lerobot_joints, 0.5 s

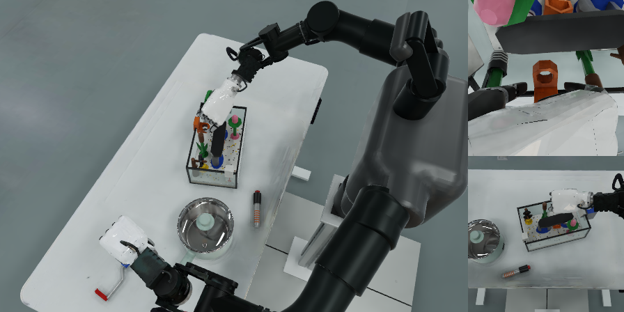R joints 83 -12 -21 46 -133 -39 21, 494 -25 122, 41 15 -90, -27 96 3, 43, tips -30 93 192, -31 168 206, -32 117 142, -51 122 141, -69 129 139. L joints -31 60 -58 -73 101 -15 -17, 474 389 202, 26 -34 -90, 92 -19 34, 27, tips 12 99 199, 12 158 209, 20 115 147, 38 118 146, 56 125 146. Camera 148 525 1002, 21 -46 -86, -91 -41 0
{"right_j1.pos": 82.6, "right_j2.pos": -11.6, "right_j3.pos": -21.3, "right_j4.pos": 45.5, "right_j5.pos": -132.8, "right_j6.pos": -39.3, "right_j7.pos": 21.2, "right_grip.pos": 42, "right_thumb_x.pos": -29.7, "right_thumb_y.pos": 92.9, "right_thumb_z.pos": 192.0, "right_index_x.pos": -30.8, "right_index_y.pos": 168.2, "right_index_z.pos": 205.9, "right_middle_x.pos": -32.4, "right_middle_y.pos": 117.3, "right_middle_z.pos": 141.5, "right_ring_x.pos": -51.4, "right_ring_y.pos": 122.2, "right_ring_z.pos": 141.1, "right_little_x.pos": -69.1, "right_little_y.pos": 129.3, "right_little_z.pos": 139.0, "left_j1.pos": -30.6, "left_j2.pos": 60.1, "left_j3.pos": -58.0, "left_j4.pos": -73.0, "left_j5.pos": 100.8, "left_j6.pos": -14.6, "left_j7.pos": -16.9, "left_grip.pos": 26, "left_thumb_x.pos": 11.6, "left_thumb_y.pos": 99.3, "left_thumb_z.pos": 199.3, "left_index_x.pos": 11.8, "left_index_y.pos": 157.7, "left_index_z.pos": 208.6, "left_middle_x.pos": 20.1, "left_middle_y.pos": 115.3, "left_middle_z.pos": 146.9, "left_ring_x.pos": 38.4, "left_ring_y.pos": 117.9, "left_ring_z.pos": 146.2, "left_little_x.pos": 56.4, "left_little_y.pos": 125.1, "left_little_z.pos": 146.2}

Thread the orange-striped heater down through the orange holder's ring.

{"right_j1.pos": 86.1, "right_j2.pos": -15.4, "right_j3.pos": -21.0, "right_j4.pos": 51.9, "right_j5.pos": -132.2, "right_j6.pos": -36.8, "right_j7.pos": 21.1, "right_grip.pos": 49, "right_thumb_x.pos": -29.7, "right_thumb_y.pos": 93.8, "right_thumb_z.pos": 192.0, "right_index_x.pos": -30.8, "right_index_y.pos": 167.4, "right_index_z.pos": 205.7, "right_middle_x.pos": -32.4, "right_middle_y.pos": 117.3, "right_middle_z.pos": 141.5, "right_ring_x.pos": -51.4, "right_ring_y.pos": 122.2, "right_ring_z.pos": 141.1, "right_little_x.pos": -69.1, "right_little_y.pos": 129.3, "right_little_z.pos": 139.0, "left_j1.pos": -30.6, "left_j2.pos": 60.1, "left_j3.pos": -58.0, "left_j4.pos": -73.0, "left_j5.pos": 100.8, "left_j6.pos": -14.6, "left_j7.pos": -16.9, "left_grip.pos": 31, "left_thumb_x.pos": 11.6, "left_thumb_y.pos": 99.9, "left_thumb_z.pos": 199.2, "left_index_x.pos": 11.8, "left_index_y.pos": 157.5, "left_index_z.pos": 208.6, "left_middle_x.pos": 20.1, "left_middle_y.pos": 115.4, "left_middle_z.pos": 146.9, "left_ring_x.pos": 38.4, "left_ring_y.pos": 117.9, "left_ring_z.pos": 146.2, "left_little_x.pos": 56.4, "left_little_y.pos": 125.1, "left_little_z.pos": 146.1}
